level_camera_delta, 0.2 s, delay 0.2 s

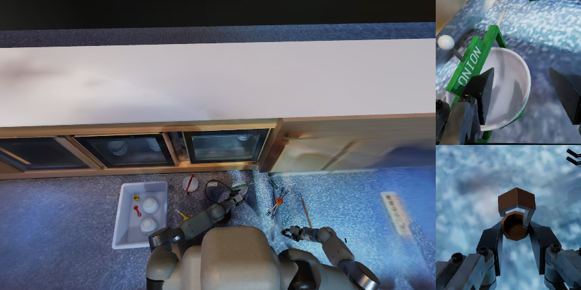R 449 1481 176, -55 82 16, 29 1 96, 25. L 182 1412 421, 61 56 56, 52 24 -82, 53. Camera 1508, 1 87 50, 100 -1 0

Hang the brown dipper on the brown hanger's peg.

R455473495500495500475 L463491485493465491533
